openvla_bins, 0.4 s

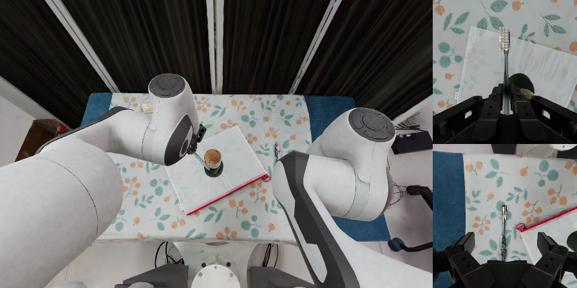R 243 98 657, 1 39 92, -100 4 -1, 85. L -81 15 743, 4 39 92, 75 -62 23, 10. Camera 864, -1 -40 -92

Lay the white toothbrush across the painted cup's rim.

128 128 128 128 128 128 254 161 133 125 128 129 128 1
